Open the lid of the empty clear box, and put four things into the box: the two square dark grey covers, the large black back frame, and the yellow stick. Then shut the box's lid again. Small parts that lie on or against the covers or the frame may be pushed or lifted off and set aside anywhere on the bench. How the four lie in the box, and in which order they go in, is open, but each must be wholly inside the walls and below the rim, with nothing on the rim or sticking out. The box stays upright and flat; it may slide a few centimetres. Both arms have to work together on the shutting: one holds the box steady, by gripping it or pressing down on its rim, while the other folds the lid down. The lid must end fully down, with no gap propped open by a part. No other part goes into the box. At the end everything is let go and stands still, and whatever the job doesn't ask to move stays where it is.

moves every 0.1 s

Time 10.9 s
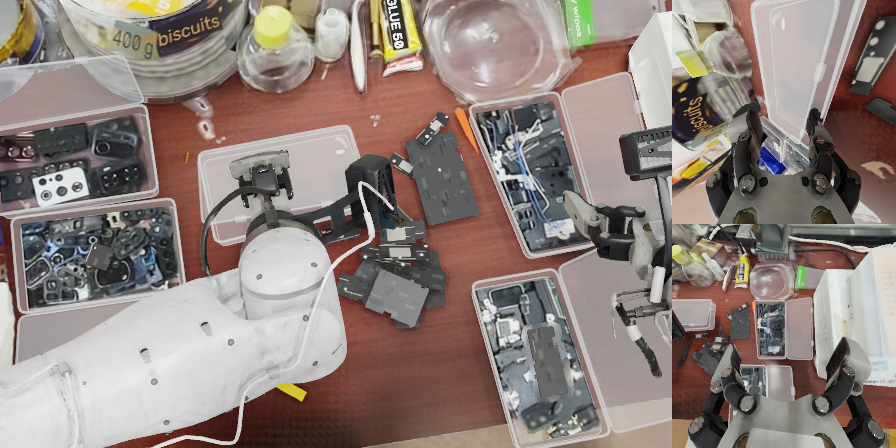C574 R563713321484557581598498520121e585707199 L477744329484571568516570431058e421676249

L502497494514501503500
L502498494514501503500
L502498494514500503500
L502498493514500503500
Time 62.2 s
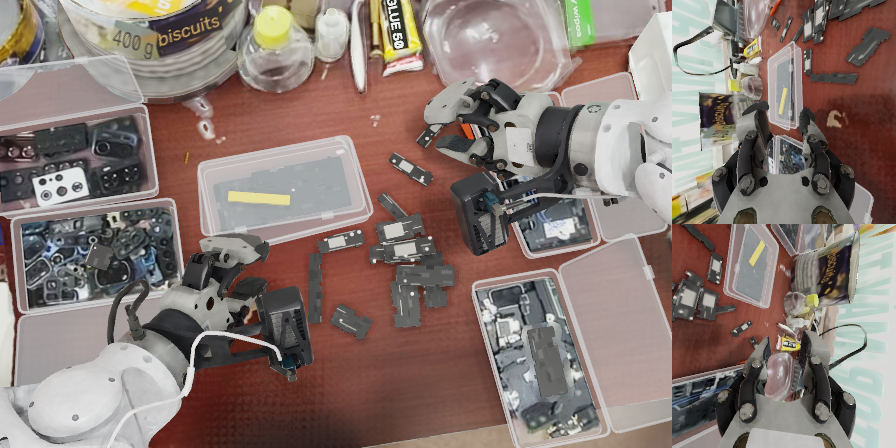C574 R519721338419551530472422556040e611657257 L476732306546554571516574434039e388649237

L500490498
L500490498
L500490497
L501492499
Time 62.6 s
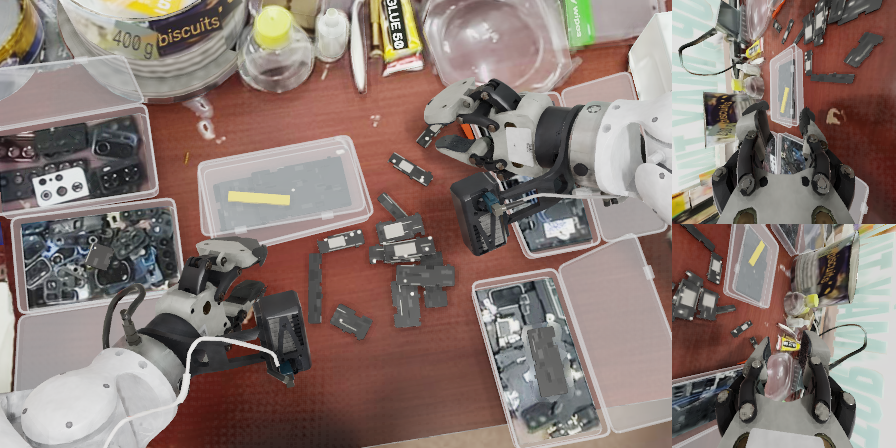C574 R519721337419551530472422556040e611657257 L476729304546554571516574434039e387648235

L501495500
L501496501e498502496
L501497501
L501497501
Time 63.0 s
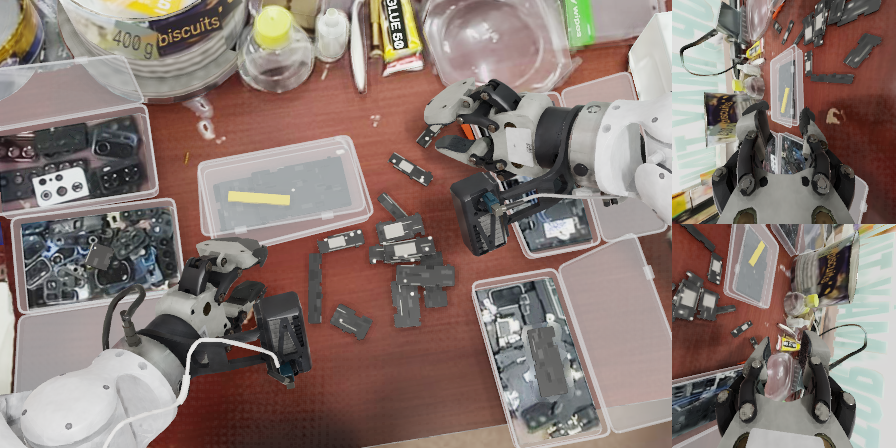C574 R519721337419551530472422556040e611657257 L476729304546554571515574434039e387649235

L500497502
L500497502
hold
hold
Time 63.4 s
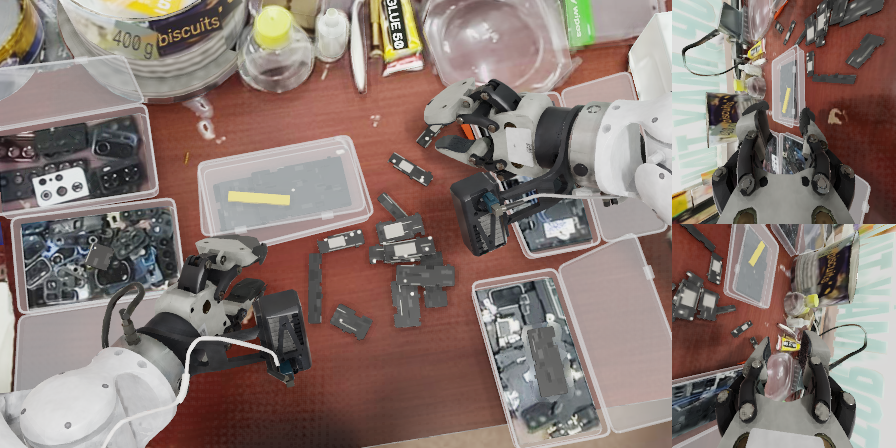C574 R519721337419551530472422556040e611657257 L476728305546553571516574435039e387649235

hold
hold
hold
hold
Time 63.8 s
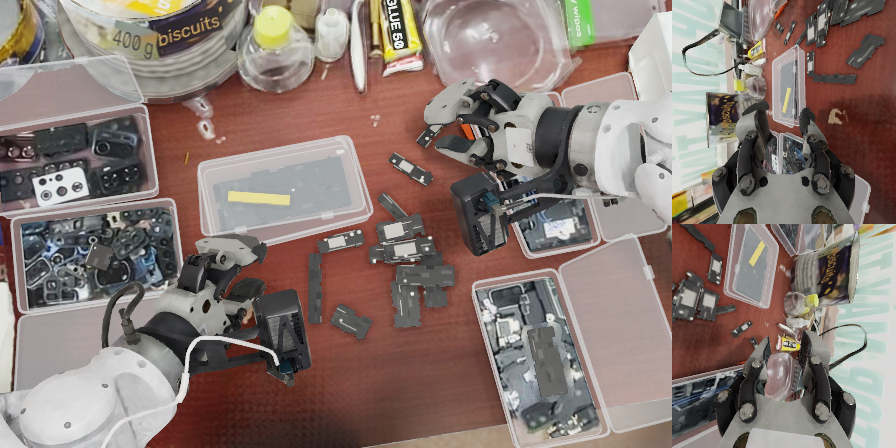C574 R519721337419551530472422556040e611657257 L476728305546553571516574435039e387649234

hold
hold
hold
hold
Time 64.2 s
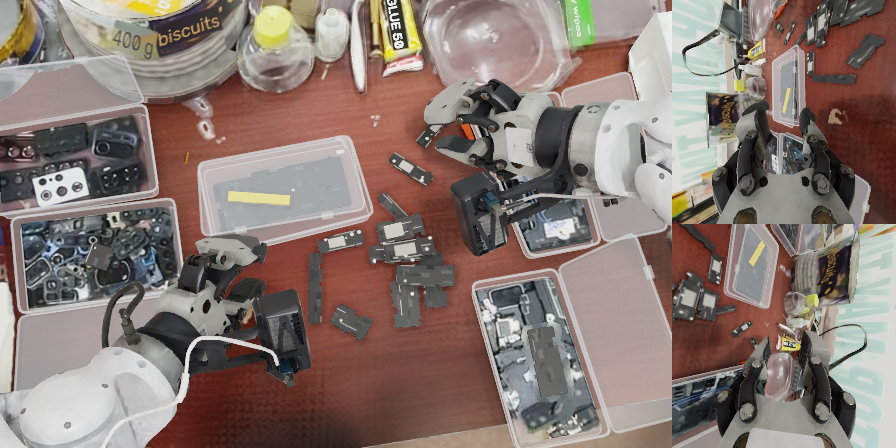C574 R519721337419551530472422556040e611657257 L476728305546553571516574435039e387649234

hold
hold
hold
hold
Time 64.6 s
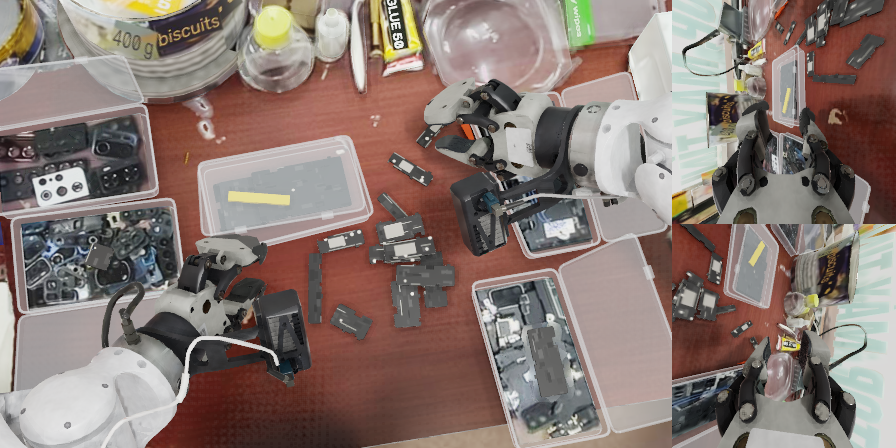C574 R519721337419551530472422556040e611657257 L476728305546553571516574435039e387649234

done
